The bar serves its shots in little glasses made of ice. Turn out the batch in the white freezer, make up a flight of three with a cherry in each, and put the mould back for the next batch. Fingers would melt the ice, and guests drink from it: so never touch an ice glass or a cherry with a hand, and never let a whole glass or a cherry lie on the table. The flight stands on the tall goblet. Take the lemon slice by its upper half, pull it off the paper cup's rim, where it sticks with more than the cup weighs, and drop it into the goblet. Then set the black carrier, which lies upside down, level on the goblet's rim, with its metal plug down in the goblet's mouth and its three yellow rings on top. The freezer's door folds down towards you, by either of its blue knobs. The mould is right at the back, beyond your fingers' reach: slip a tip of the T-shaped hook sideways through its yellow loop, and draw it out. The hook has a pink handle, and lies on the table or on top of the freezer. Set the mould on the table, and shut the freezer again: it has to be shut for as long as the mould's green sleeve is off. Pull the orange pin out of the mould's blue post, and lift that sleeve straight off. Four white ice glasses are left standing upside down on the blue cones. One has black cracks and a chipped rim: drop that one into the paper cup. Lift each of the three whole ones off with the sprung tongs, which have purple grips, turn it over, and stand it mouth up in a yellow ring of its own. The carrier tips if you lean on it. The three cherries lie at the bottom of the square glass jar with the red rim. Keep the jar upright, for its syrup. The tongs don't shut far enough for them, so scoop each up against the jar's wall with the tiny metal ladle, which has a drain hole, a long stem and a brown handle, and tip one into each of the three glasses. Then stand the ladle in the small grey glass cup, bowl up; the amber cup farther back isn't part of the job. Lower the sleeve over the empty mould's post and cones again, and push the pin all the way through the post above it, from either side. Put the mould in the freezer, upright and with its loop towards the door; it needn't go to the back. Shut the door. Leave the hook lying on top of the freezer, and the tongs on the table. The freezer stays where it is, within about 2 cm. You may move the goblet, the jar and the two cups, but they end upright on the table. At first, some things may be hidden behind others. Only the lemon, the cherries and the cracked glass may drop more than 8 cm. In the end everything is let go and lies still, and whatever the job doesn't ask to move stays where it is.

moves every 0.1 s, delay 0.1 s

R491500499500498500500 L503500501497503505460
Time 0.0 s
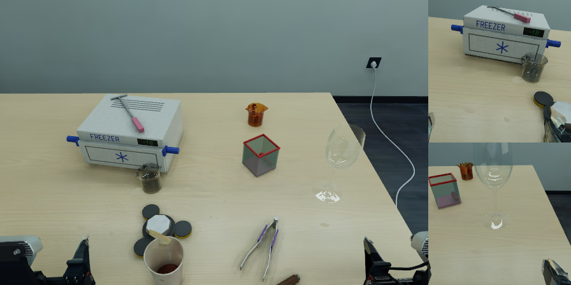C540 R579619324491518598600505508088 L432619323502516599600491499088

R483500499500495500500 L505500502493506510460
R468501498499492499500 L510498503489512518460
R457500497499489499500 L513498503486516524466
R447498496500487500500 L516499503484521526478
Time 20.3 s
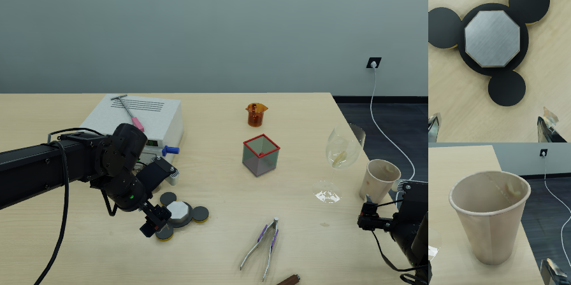C540 R599636360511528595599502488086 L466636348523595521570499428077

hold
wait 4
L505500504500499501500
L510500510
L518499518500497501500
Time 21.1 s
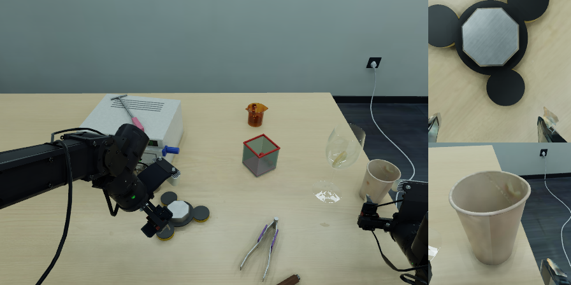C540 R599636360511528595599502488087 L468636350522595520569499428077

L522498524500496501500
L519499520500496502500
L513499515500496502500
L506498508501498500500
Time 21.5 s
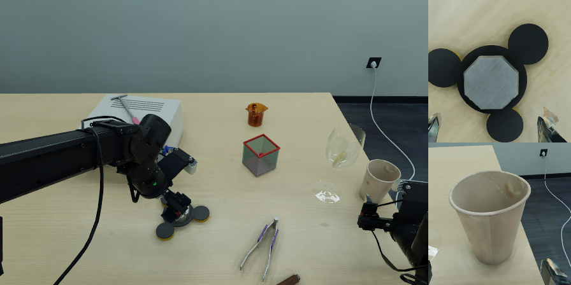C540 R599636360511528595599502488087 L475636357521596520571499430077

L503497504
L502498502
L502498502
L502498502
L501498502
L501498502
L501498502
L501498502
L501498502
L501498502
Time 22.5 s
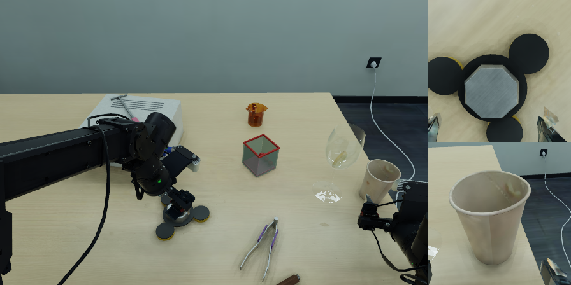C540 R599636360511528595599502488087 L476636358521596521572499431077

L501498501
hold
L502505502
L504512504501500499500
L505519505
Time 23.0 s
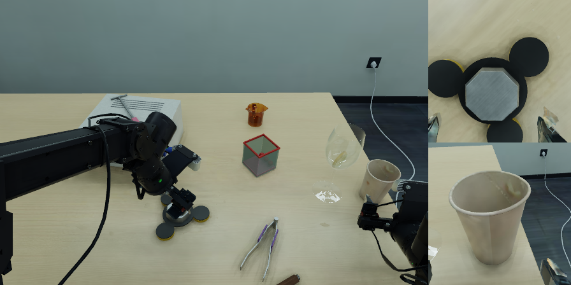C540 R599636360511528595599502488087 L477638359521595522572500431077

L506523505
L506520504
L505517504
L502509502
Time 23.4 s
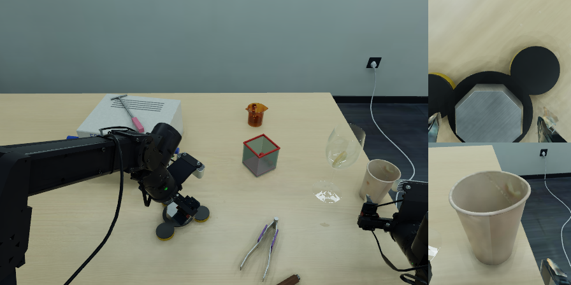C540 R599636360511528595599502488087 L479645361522595522572499431077

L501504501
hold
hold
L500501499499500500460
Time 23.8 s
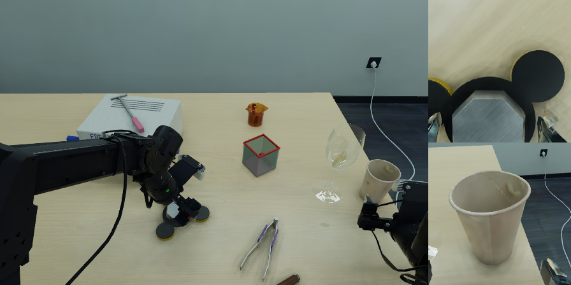C540 R599636360511528595599502488087 L479646361522595522572499431077

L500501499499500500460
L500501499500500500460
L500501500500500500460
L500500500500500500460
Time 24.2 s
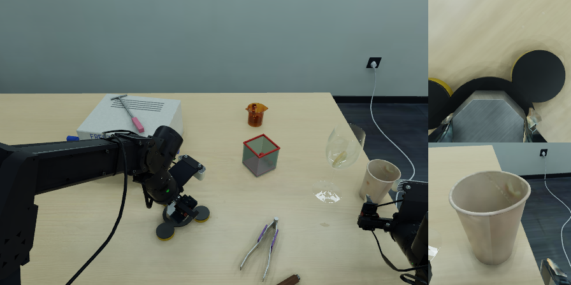C540 R599636360511528595599502488087 L479646361522595522572499431054

L500500500500500500460
hold
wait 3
R494494494498498503478 L500491499
R488488488496496507478 L500481499
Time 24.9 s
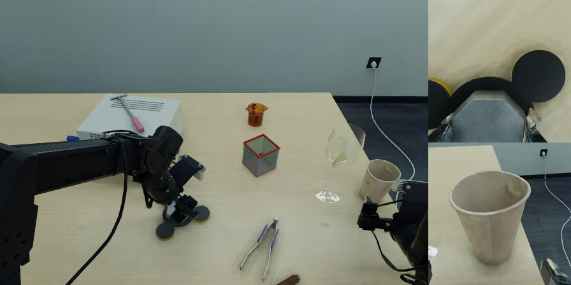C540 R599635359511529595599502488078 L479646361522595521572499431054

R477480481494493514487 L505469501504506498490
R468478475490490520500 L511461503510512496490
R460473473488487524500 L519465504518522495490
R454471474486486526500 L525472506524528494490
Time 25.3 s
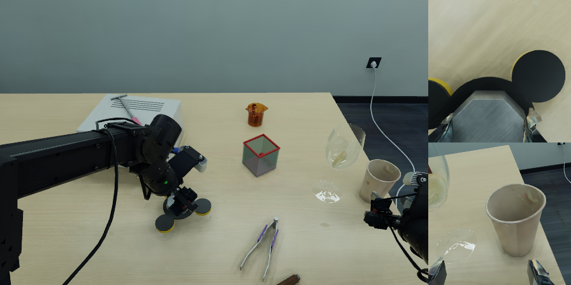C540 R589623351495535594598521498065 L482635361527592527563504422054

R448466480485485529500 L528477507528531494490
R445462485484485530500 L528476509530531495490
R443459494484484531500 L528473510532531496490
R443456502485484531500 L529471510534530496490
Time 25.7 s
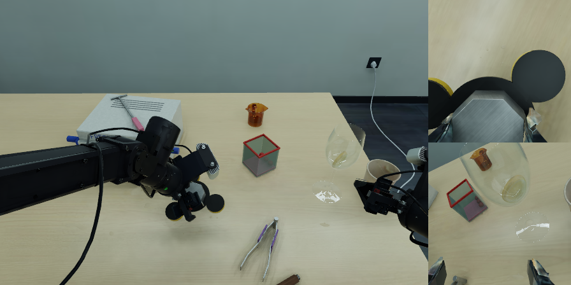C540 R569606347463542583583554510065 L491630362545579541531529410054

R447459510486485529500 L528471510535528497490
R451462514487486527500 L529471509536527498490
R464472512490489521500 L528470509537526499490
R475480509493492515500 L528469508539525499490
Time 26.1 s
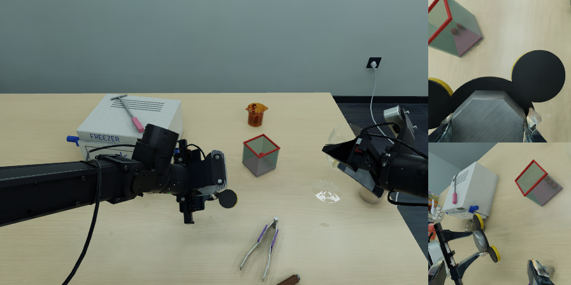C540 R551591351436537568559580512065 L501624365561561551502563422054

R489490506497497507500 L527469507540523500490
R499496504500500502500 L527470506540521500490
R502497503 L526472506541520501490
R501498502 L526472506542518501490
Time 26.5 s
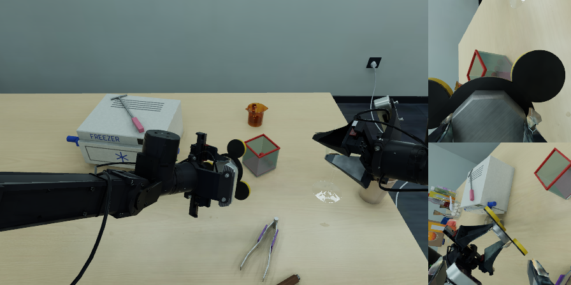C540 R548589352433536565554583510065 L509617366573541555485588454054

R500498502 L525471505543516501490
R500498502 L525471503543515501490
R500498501 L524470503543514501490
R500498502 L523469503544512501490
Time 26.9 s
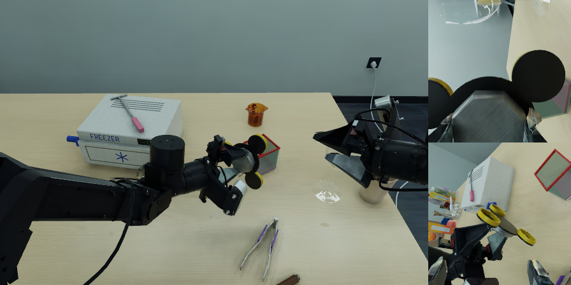C540 R548589352433535565554583510065 L519611368584516551476597509054

R500498502 L522468503546510500490
R500498501 L522469502546508499490
R500498501 L522469501546507499490
R500498502 L521467499547506498490
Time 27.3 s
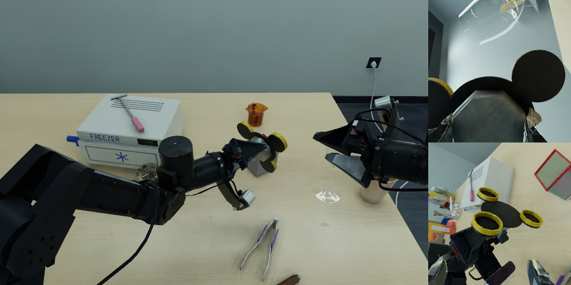C540 R548589352433535565554583510065 L528605370590494542478578558054

R500498502 L520468498547504497490
R500498501 L518470497546502497490
R500498501 L513475497537501497490
R500498502 L509478497529500497490
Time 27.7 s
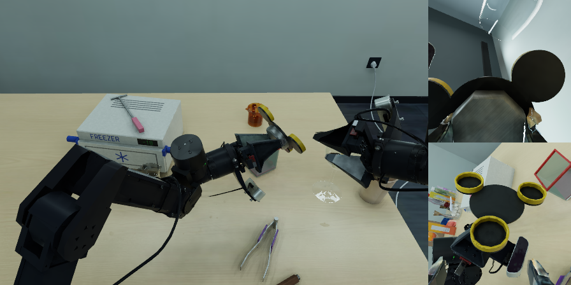C540 R548589352433535565554583510065 L535598370593475528483539590054

R500498502 L503487501515499498490
R500498501 L500494504504498499490
R500498501 L498496504
R500498502 L498495503
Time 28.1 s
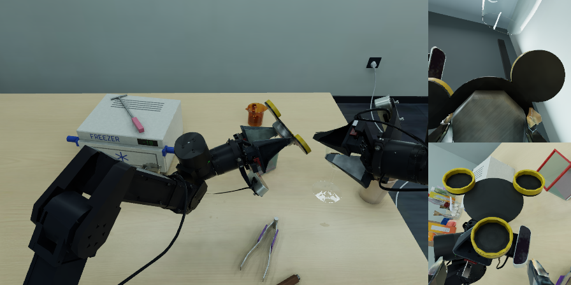C540 R548589352433535565554583510065 L537597370593473525484531594054

R500498502 L498493503502498498490
R500498501 L498493503502498498490
R500498501 L497493503502498498490
R500498501 L497492503502498498490
R500498502 L497492502502498498490
R500498502 L497492502502498498490
R500498501 L497492503502498498490
R500498501 L497492503502498498490
R500498501 L497492502502498498490
R500498501 L497492502502498498490
R500498501 L497492503502498498490
L498492503502498498490
L497492502502498498490
L497492502502498498490
L497493502502498498490
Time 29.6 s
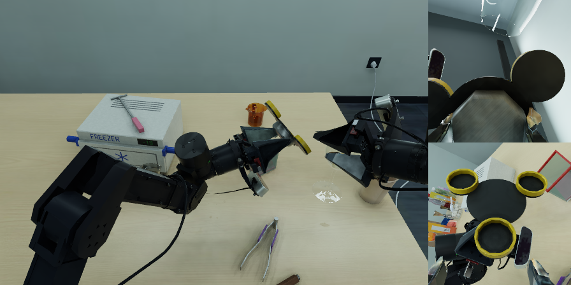C540 R548589352433535566554583511065 L537597370593473525484531594054

L497492503502498498490
L497492502502498498490
L497492502502498498490
L497492503502498498490
L497492503502498498490
L497492502502498498490
L497492502502498498490
L497492503502498498490
R496505506499501501500 L497492503502498498490
R491509511498502501500 L498492502502498498490
R488511515497502501500 L497492502502498498490
R487511516498502502500 L497493502502498498490
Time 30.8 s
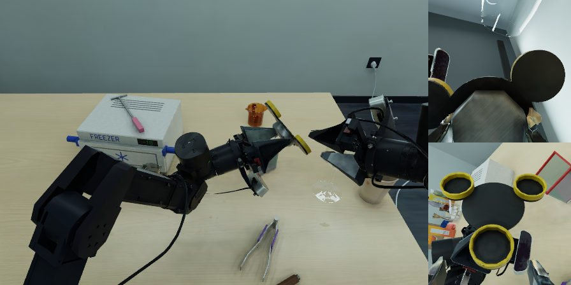C540 R546592356434536566554584508065 L537597370593473525484531594054

R488508516 L497492502502498498490
R489506514 L497492503502498498490
R494503508 L497492503502498498490
R498500503 L497492502502498498490
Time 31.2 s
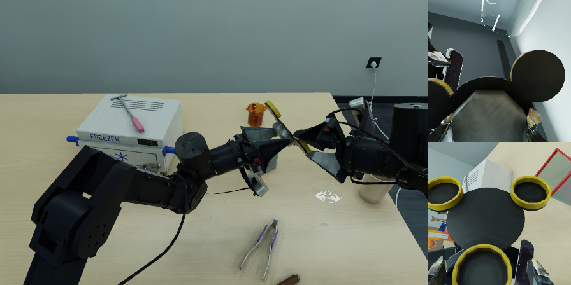C540 R542595360434536566553584507065 L537597370593473525484531594054

R500498500 L497492502502498498490
L497493503502498498490
L497492502502498498490
L497492502502498498490
L497492502502498498490
L497492502502498498490
L497492502502498498490
L498493502502498498490
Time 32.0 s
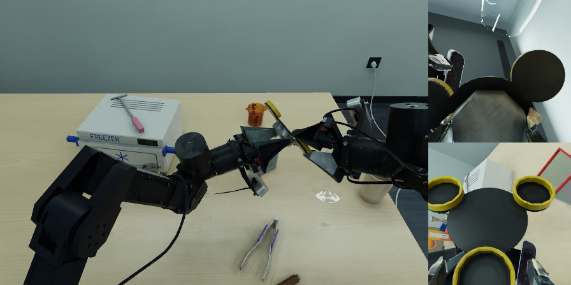C540 R541595361434536566553585507065 L537597370593473525484530594054

L498494502
L499496501
L499496501
L499496501
L499496501
L499496501
L499496501
L500497500
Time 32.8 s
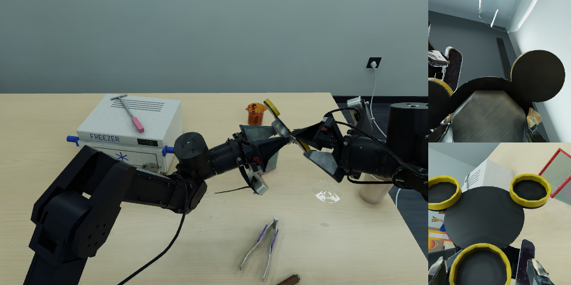C540 R541594361434536566553585507065 L536596371592472526483530594054

L500498500
hold
hold
R500500500500500500460
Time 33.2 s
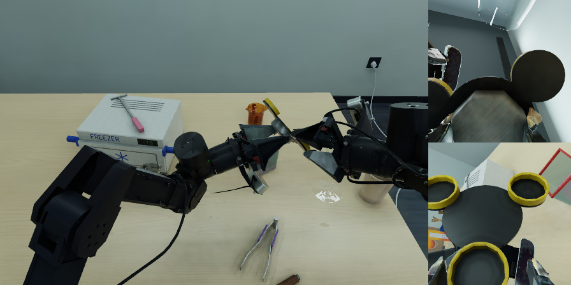C540 R541594361434536566553585507065 L536596371592472526483530594054

R500500500500500500460
R500500500500500500460
R501503500499500499460 L499498500
R501503500499500499460
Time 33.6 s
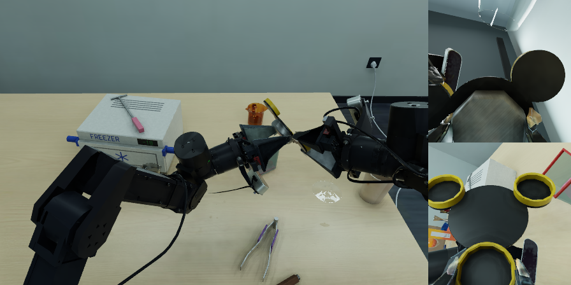C540 R541594361433535566552585509042 L536596371592472526483530594054

R501503500499500499460
R501503500
R501503500
R501503500
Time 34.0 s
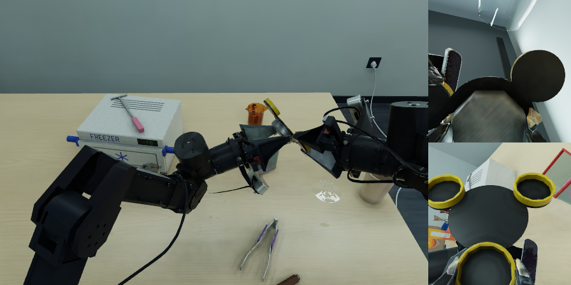C540 R541593361433535566553585509042 L536596371592472526483530594054

R501503500
R500503500
R500503500
R501503500
R501502500
R500502500
R500503500
R501503500
R501502500
R500503500
R500503500
R501503500
R500503500
R500502500
R501503500
R501503500
R500502500
R500503500
R501503500
R501503500
R500503500
R500503500
R501503500 L500500500500500500529
R501503500 L500500500500500500529
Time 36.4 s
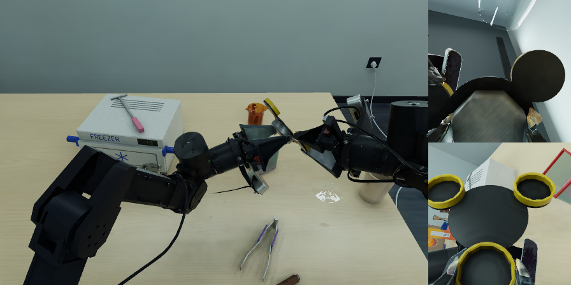C540 R541594360433535566553584508042 L536595371592471526483529594057

R500502500 L501501500499500500524
R496494500502499502490 L503509501497500502507
R496490501504498502490 L504513502496500503500
R496490501504498502490 L504513502496500503500
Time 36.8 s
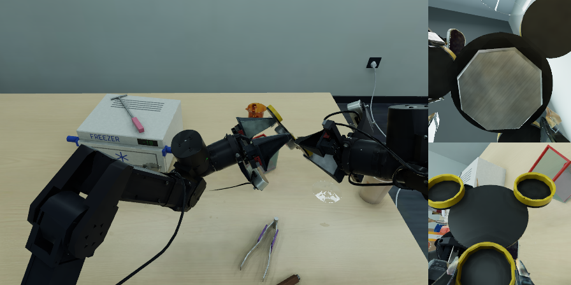C540 R542597361436539566555584503042 L535592370591468525483526595081

R495490501504498502490 L504513502495500503500
R495490501504498502490 L504513502495500503500
R495490501504498502490 L504513502495500503500
R495490501504498502490 L495516500496500503500
R496490501504498502490 L487519498496500503500
R496490500504499502490 L477523495490500501500
